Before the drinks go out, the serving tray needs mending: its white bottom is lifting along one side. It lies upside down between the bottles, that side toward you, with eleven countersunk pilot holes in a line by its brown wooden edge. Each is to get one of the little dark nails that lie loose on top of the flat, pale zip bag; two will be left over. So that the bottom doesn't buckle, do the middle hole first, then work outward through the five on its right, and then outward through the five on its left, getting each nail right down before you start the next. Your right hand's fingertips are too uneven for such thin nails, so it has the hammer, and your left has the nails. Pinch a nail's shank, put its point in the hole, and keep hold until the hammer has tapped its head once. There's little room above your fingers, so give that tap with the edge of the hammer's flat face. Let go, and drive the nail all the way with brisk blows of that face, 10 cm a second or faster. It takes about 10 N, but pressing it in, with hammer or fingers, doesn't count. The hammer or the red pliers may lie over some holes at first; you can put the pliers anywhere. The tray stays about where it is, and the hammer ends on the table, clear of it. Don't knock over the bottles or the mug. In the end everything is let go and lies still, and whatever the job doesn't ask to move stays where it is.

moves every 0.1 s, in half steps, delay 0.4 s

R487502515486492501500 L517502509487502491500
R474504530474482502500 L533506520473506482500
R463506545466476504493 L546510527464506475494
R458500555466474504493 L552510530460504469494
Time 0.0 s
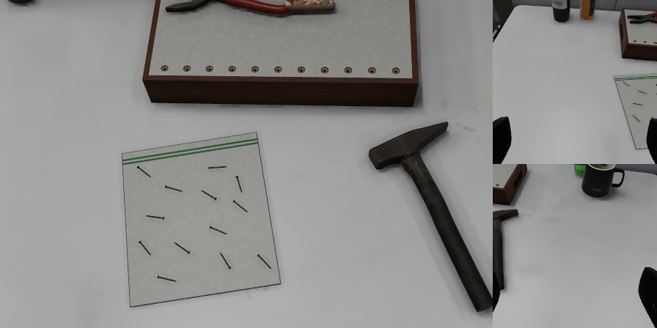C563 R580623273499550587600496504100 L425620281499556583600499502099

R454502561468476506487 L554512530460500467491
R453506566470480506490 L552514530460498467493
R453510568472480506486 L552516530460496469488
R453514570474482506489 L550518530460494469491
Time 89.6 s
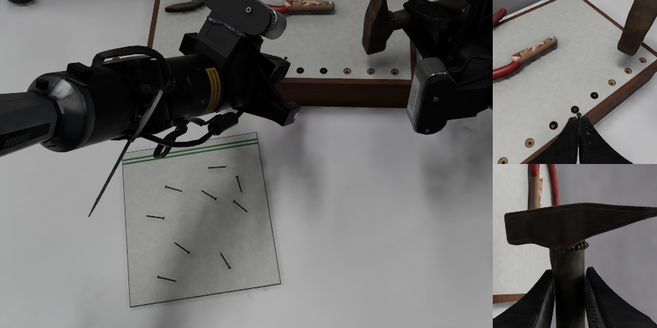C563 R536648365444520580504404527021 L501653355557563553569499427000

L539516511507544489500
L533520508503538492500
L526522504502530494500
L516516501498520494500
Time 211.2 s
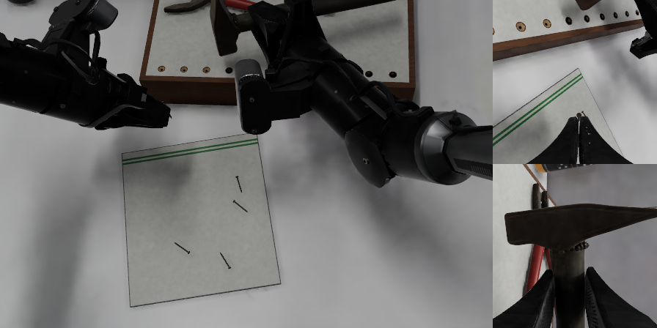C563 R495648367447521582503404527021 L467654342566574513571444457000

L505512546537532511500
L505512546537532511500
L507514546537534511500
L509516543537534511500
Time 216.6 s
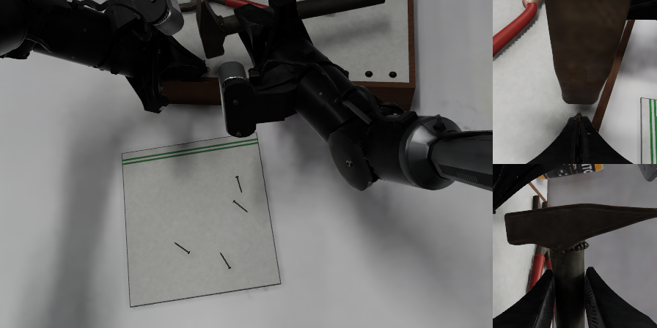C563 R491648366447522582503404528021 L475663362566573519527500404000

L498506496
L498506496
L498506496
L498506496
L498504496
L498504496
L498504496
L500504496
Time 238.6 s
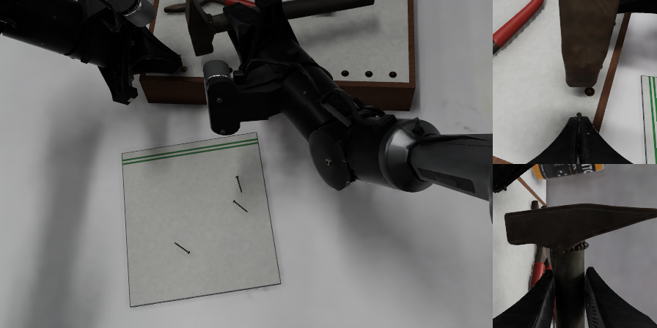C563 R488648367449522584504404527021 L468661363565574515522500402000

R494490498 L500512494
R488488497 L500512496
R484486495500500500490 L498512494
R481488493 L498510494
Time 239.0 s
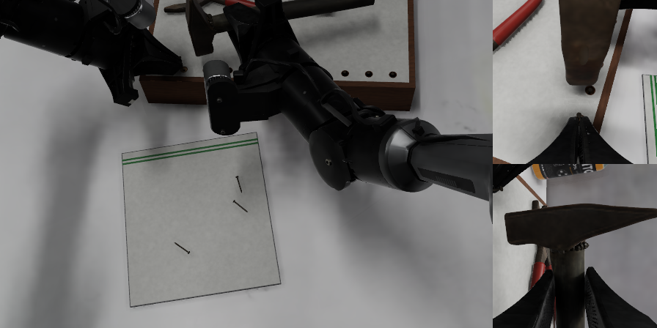C563 R488648367450522584504404528021 L468662363565574514522500402000

R481490491 L498510496
R481494493 L498510496
R483498493 L498510494
R486500495 L496512494
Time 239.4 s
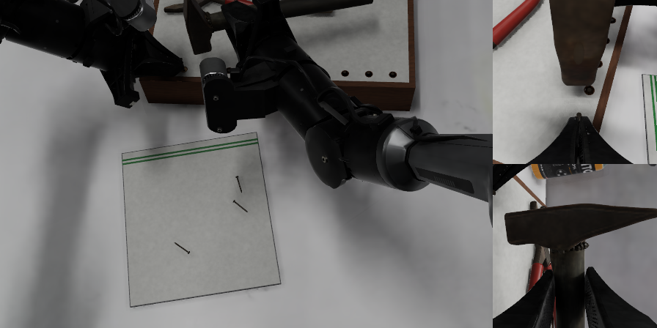C563 R487648367450522584504404528021 L469662363566574515522500402000

R488506495 L495512492
R492508497 L495512492
R494512496 L495512490
R494512496 L495510490
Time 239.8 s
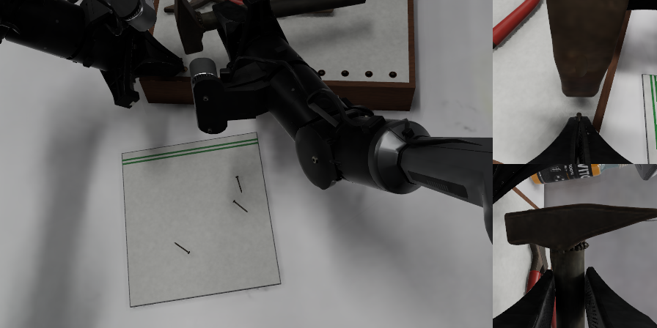C563 R485646366450522584504404527021 L469662363566574515522500402000

R494510498 L495510492
R494508498 L496508494
R494506498 L496508496
R494504496 L496508494
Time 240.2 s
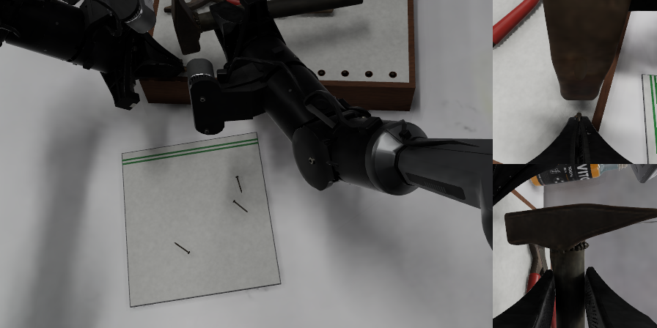C563 R485647366450522584504404528021 L469663362566574515522500403000

R496500498 L496506496
L498506496
L498508496
L498506496
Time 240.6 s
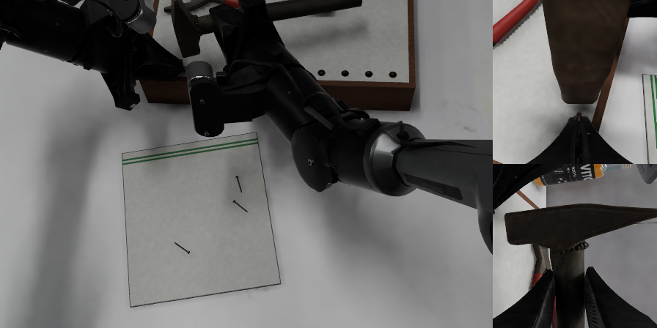C563 R484648366450523584504404528021 L469663362566574515522500403000

L498506496
L498506496
L498506496
R498474502 L498504496
R494448502 L498506496
R496482500 L498504496
R496524498 L498506496
R498566496 L498506496
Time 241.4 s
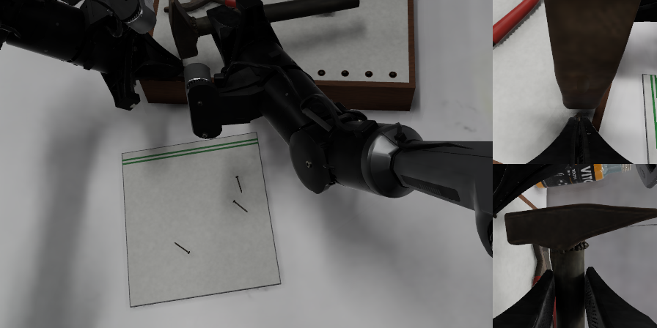C563 R484647366450522584504404528021 L469663362566574515522500403000

R498592494 L498504496
R498542494 L498504496
R500478494 L498504496
R499450492496498494490 L498504496
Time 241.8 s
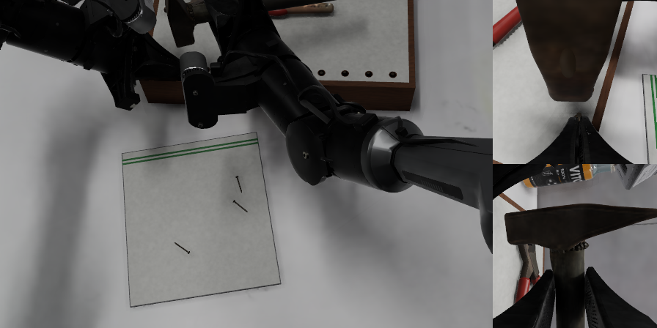C563 R483646367450520584505404526021 L469663362566574515522500403000

R499450492494498506490 L498506496
R498460494493500519490 L498504496
R498478494492500527490 L498504496498500500514
R498486494490498531490 L498504496498500500512
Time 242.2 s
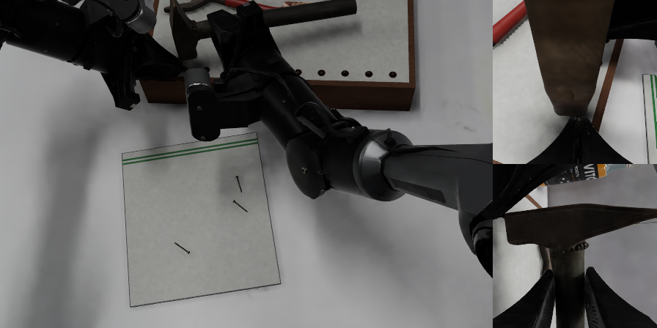C563 R483649367450521584505404527021 L469663362566574515522500403000

R500490494495498520490 L486492495500500502508
R502496496497498510490 L471480494
R500532496501500486490 L451466485500492502500
R496564494506500466490 L432452481500486500500
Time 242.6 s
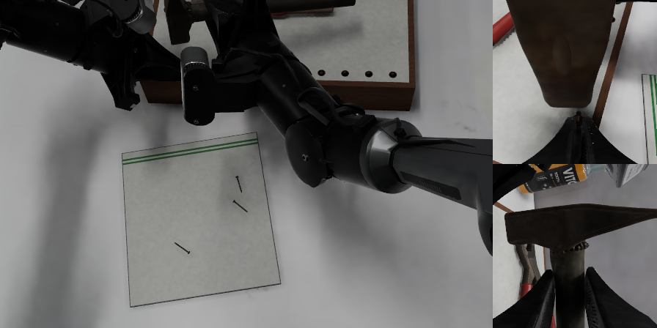C563 R483643367449518584515406529021 L469663362566574515522500402007

R491588491509500453490 L428442475500482502500
R485598487508500447490 L432432473500484506500
R493538492503498482490 L439428466501488512500
R504480500497498512490 L441430460497490518500
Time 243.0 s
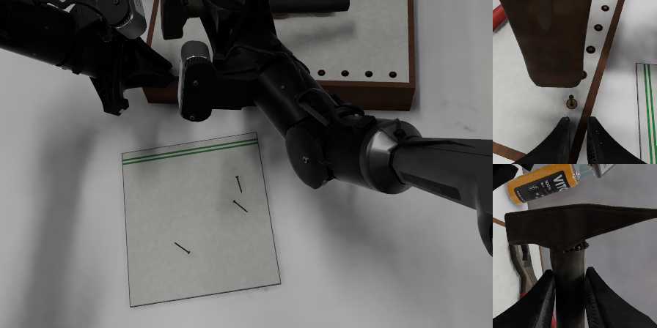C563 R482644367449516584517406529021 L462662359564576515524499403011

R512458501486498533490 L444436450494492525500
R518436503485498543490 L446440444492492529500
R512474501493500515490 L451446435490494535500
R502528498501500484490 L457452431491494539500
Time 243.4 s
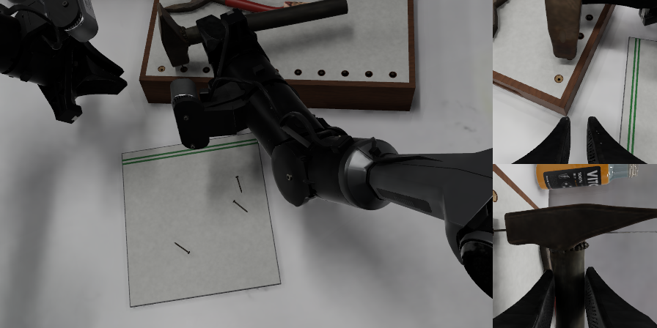C563 R480651365451520585503403524021 L451655353556581518531500405011

R493576492507498457490 L465460428489496543500
R489598487506498447490 L477464427489500545500
R495544490501498480490 L487470429491504547500
R502482498493498513490 L491476430493508547500
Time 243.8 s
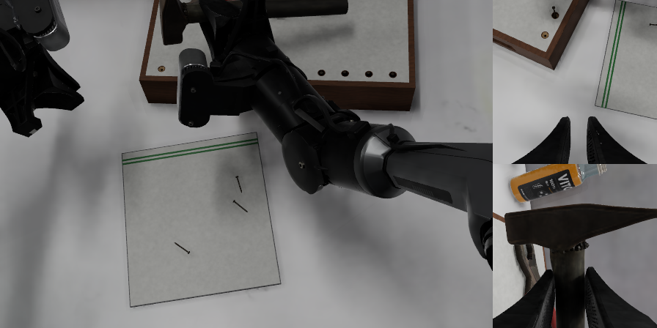C563 R482644367449516585517405527021 L441649343538591514533501406011

R512458501484498533490 L497482436497512544500
R516436501483498543490 L502486440499514544500
R510476501493500515490 L506488447501516542500
R502530498501500482490 L511492453503520542500
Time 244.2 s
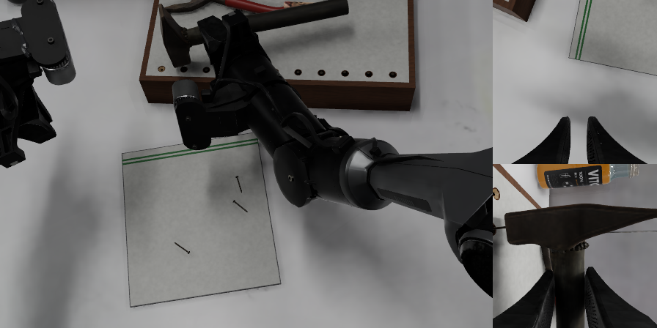C563 R480651366451519585503403524021 L438646331512599507529503404011

R493578492507498457490 L513494459505522540500
R489598489508498449490 L515496463507526538500
R495544490501498480490 L520498467509528535500
R504480498495498512490 L522500470510530533500
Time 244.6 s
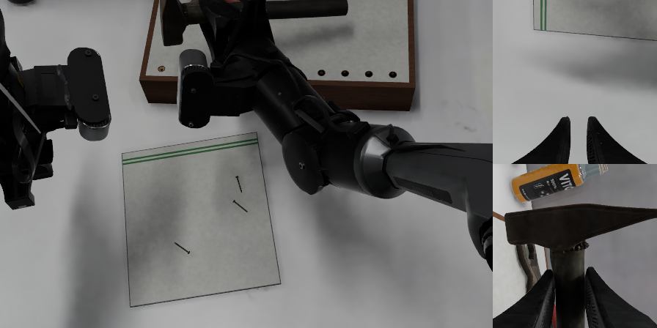C563 R482645366449516585516405528021 L439647322487599504516506401011

R512458501484498533490 L524504474510530531500
R516434501483498543490 L524506478510530531500
R510476501493500515490 L527510482510532531500
R502530498501500482490 L527514484510532531500
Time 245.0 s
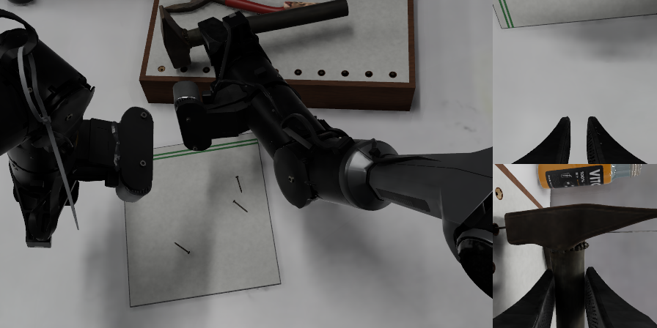C563 R481652366451519585503403524021 L443649316466594511495510401011

R493578492507498457490 L531516486510534529500
R489600487506498447490 L533518490510534529500
R493544490501498480490 L538522493508532529500
R502480498495498512490 L542526495508530527500
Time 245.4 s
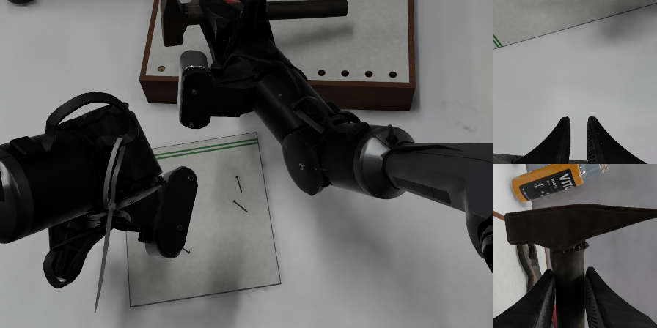C563 R482645367449516585517405527021 L448652312454585524472511405011

R512458501486498533490 L542528499506520522500
R516434501483498543490 L542526503503512514500
R512476501493500515490 L537518507503504508500
R502530498501500482490 L531510508
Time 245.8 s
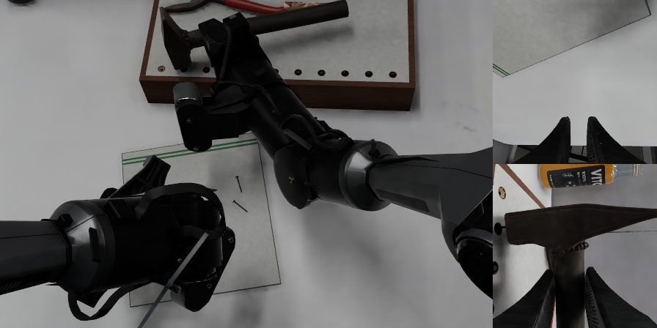C563 R481653366451520585502403524021 L454657310447577536452508413011

R493578492505498458490 L521500507
R489600487506498449490 L512492505
R495546490499498480490 L508488503
R502482498493498513490 L506488504
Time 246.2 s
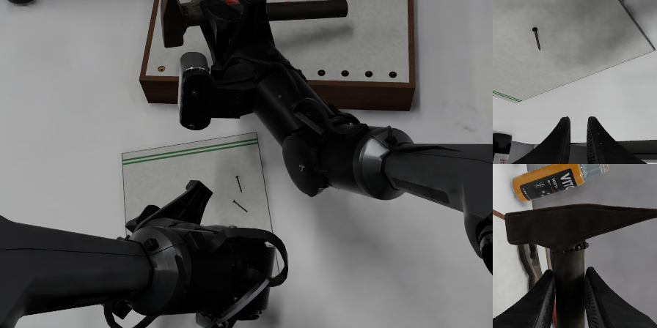C563 R482646367449515585516405527021 L460664310444572541443502418011

R512456501486498531490 L506488502
R516434501485498543490 L506488502
R510476499493500515490 L504490502
R502530498501500484490 L502494500
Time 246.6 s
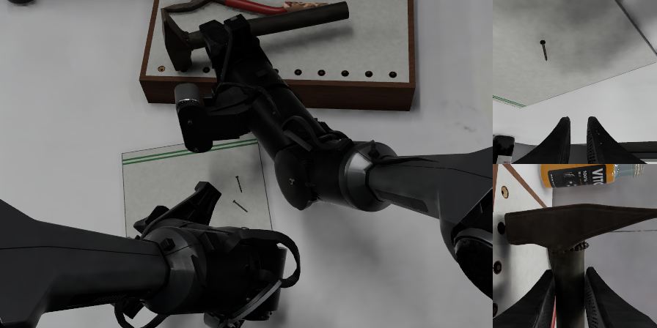C563 R481653366451520585502403524021 L461664310444572541443502418011

R495574492507500457490 L502496500
R491590489507498453490
R489572489503498464490
R494522494501498486490
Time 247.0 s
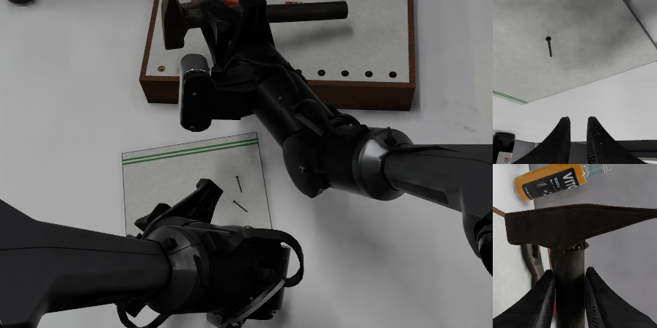C563 R482647366449516585516405528021 L462663311443571542444504417011

R500508498494498496490
R506502500490498505490
R506496500490498507490
R504488500490498507490
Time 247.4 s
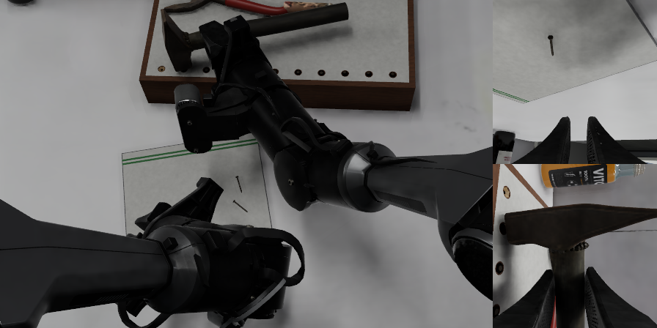C563 R481654366452519585500403522021 L462663311443571542444504417011

R506484502492498505490
R506482502494498504490
R506484502496498506490
R506484502496498506490
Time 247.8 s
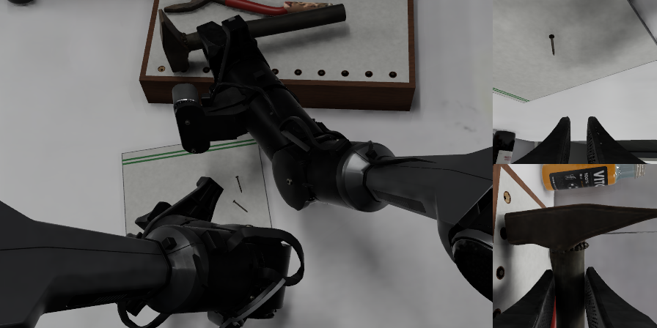C563 R480653366451520585503403525021 L462663311443571542444504417011

R506488502496500504490
R506492500
R506496500
R506498500
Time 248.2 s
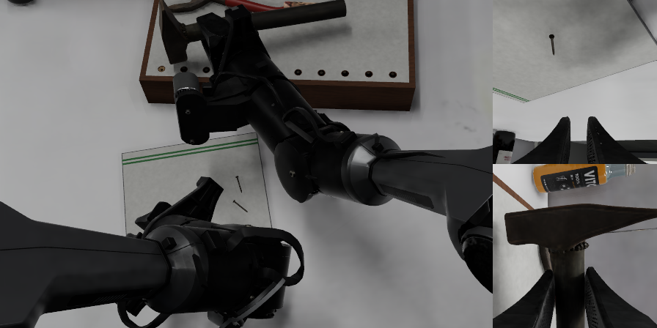C563 R480650366450519584507404526021 L462663311443571542444504417011

R506500500
R506500500
R506502500
R504504500
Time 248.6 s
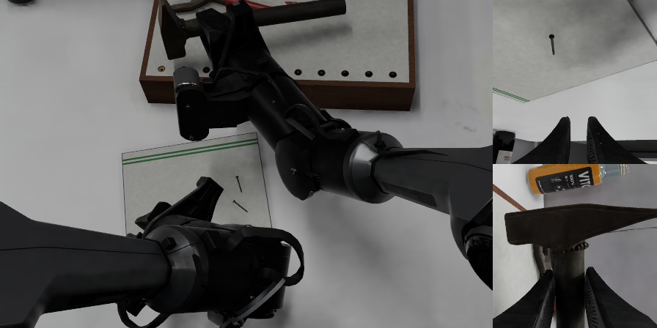C563 R480649367450518584508404526021 L462663311443571542444504417011

R502506498
R500506498
hold
hold
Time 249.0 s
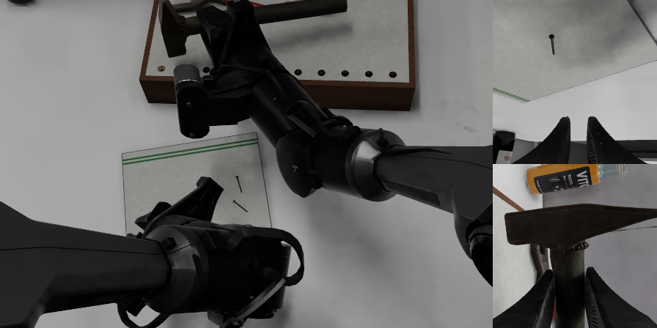C563 R481648367450519584508404526021 L462663311443571542444504417011

hold
hold
R506484498495500516490
R512470493492500533490
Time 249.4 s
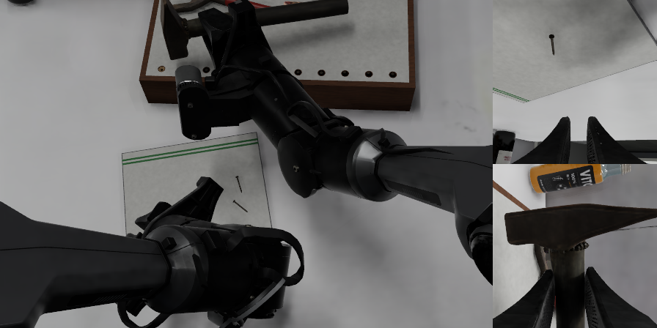C563 R481649366450520584508404527021 L462663311443571542444504417011

R506500494497498512490
R496534498507498485490
R488564495515498461490
R483586493517498451490
R490534497507500481490
R498478502501498512490
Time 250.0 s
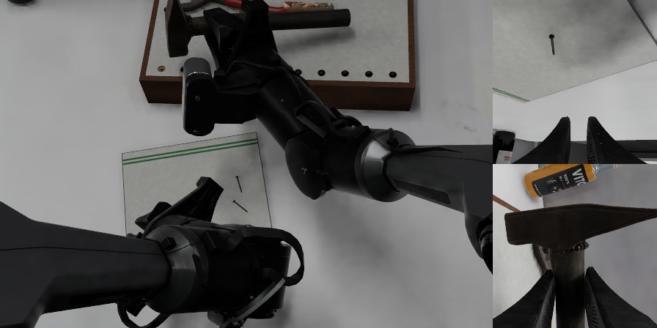C563 R482649366449519584516406531021 L462663311443571542444504417011

R508456503490498533490
R510432503489498543490
R504470504497500516490
R494522500507498485490
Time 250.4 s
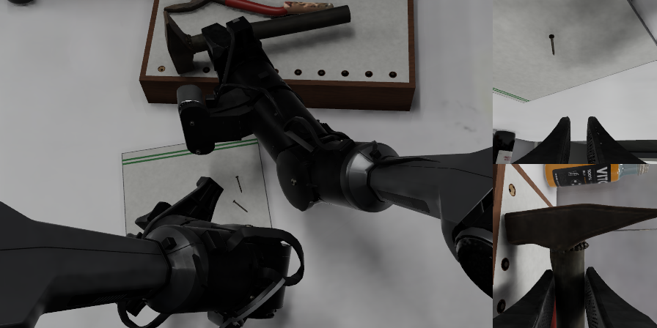C563 R481655365451521585503404526021 L462663311443571542444504417011

R486568495511498459490
R481590491512498449490
R488536495507498481490
R496480498499498512490
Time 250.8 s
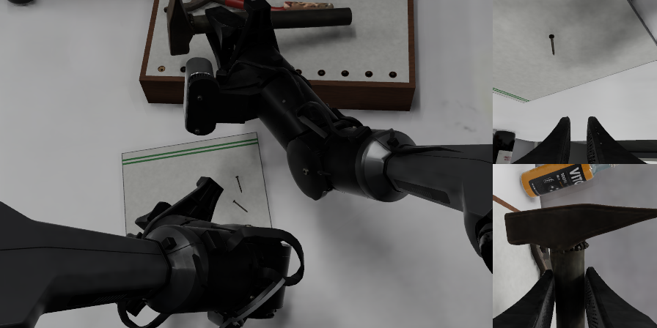C563 R483649366449518584516406530021 L462663311443571542444504417011

R506458500488498533490
R510432501489498543490
R502468504497498514490
R494520502507498483490
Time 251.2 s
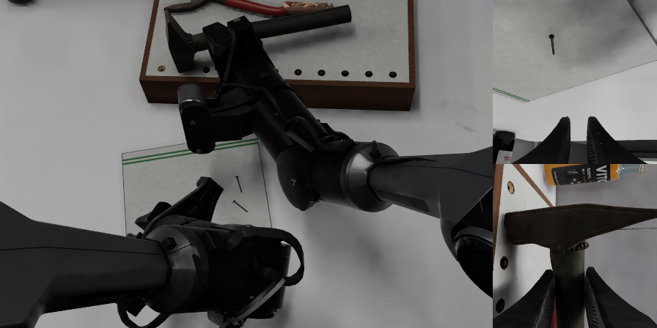C563 R481655365451521585504403526021 L462663311443571542444504417011

R486566495511498459490
R483584491511498455490
R483568489508498465490
R490496501502498496490
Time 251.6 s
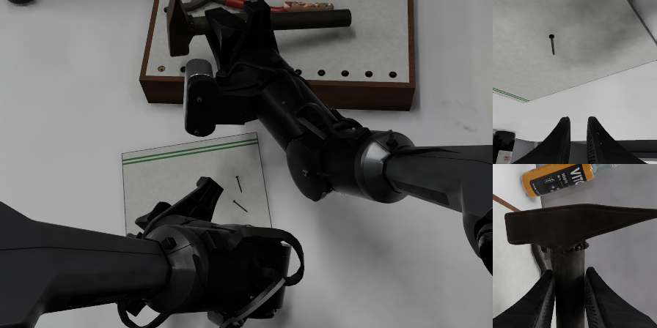C563 R483649366449518584516406529021 L462663311443571542444504417011

R499460508493496517490
R501468508491498517490
R500472506497498512490
R500482504
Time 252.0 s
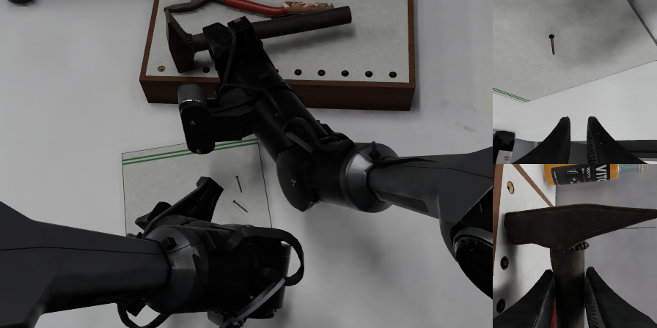C563 R481655366452520585501403524021 L462663311443571542444504417011

R498494502
R496496500
R498496500
R498496500
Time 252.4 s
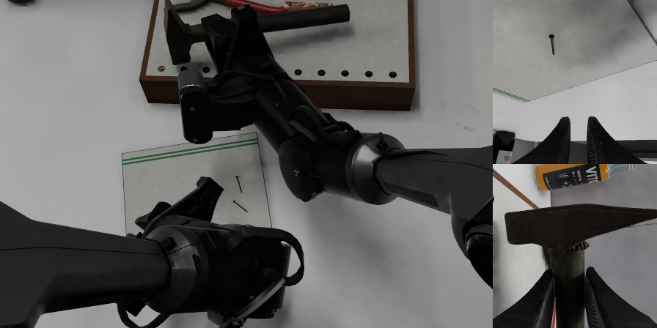C563 R481651366450521584508405529021 L462663311443571542444504417011

hold
hold
hold
R502486502499500508490
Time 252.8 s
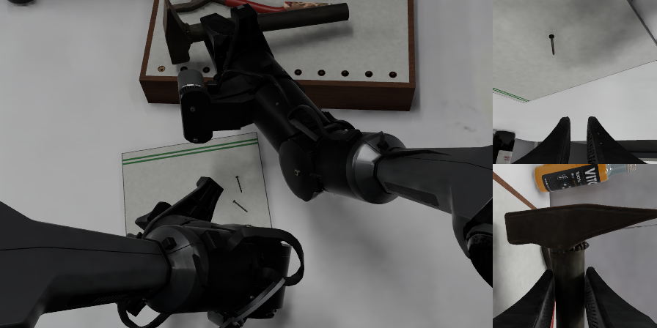C563 R481651366450521584508404528021 L462663311443571542444504417011

R506476502497500516490
R508468501496502522490
R510464499496502526490
R502504498502502502490
R494546496506500477490
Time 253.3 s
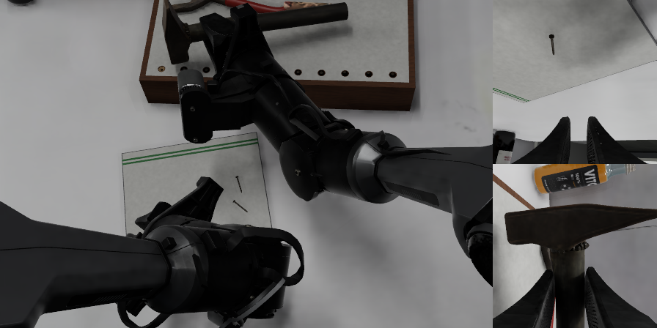C563 R481651366449520584510405529021 L462663311443571542444504417011

R489578493511500457490
R485596491510500449490
R491540493503500482490
R498478498497500514490
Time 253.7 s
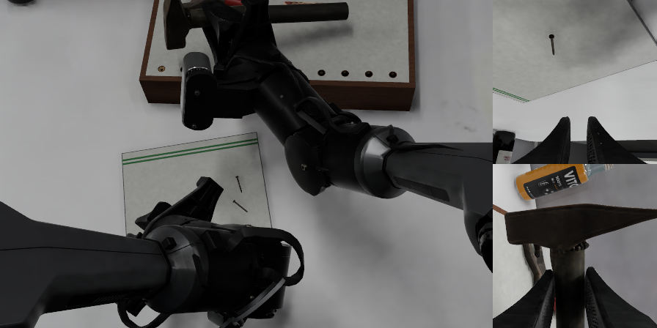C563 R482648367449517584516405528021 L462663311443571542444504417011

R508458499486498535490
R512432499485498545490
R506474502495500516490
R496528498503500484490
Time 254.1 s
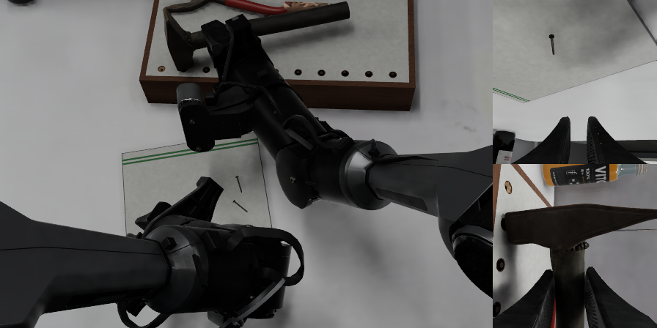C563 R481654366451520585503403524021 L462663311443571542444504417011

R487576493507500457490
R485590489507500453490
R483574487503500464490
R492502497498498496490
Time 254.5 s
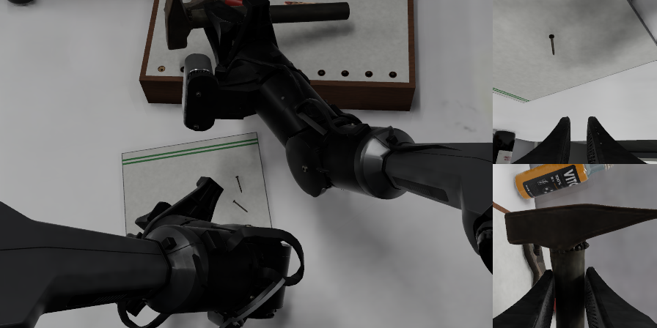C563 R482647367449515584518406528021 L462663311443571542444504417011

R500460506491498519490
R502468504487498521490
R504474504493500513490
R502490502
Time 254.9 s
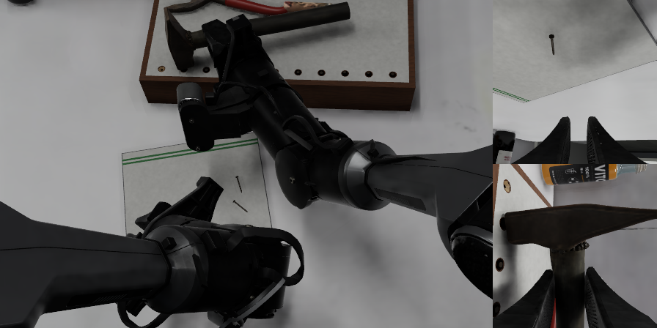C563 R481654367452519586500402522021 L462663311443571542444504417011

R500504498
R500508496
R500506496
R500504498
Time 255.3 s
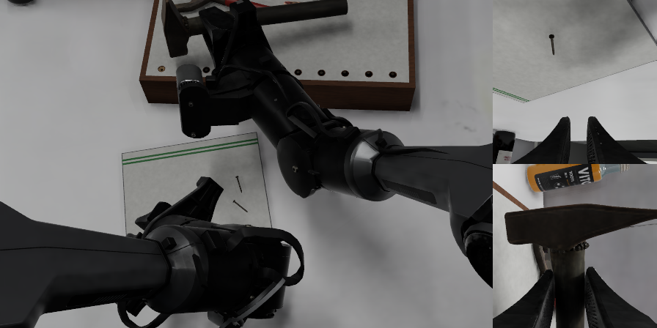C563 R481649368450518585510404526021 L462663311443571542444504417011

R500504498
hold
hold
hold
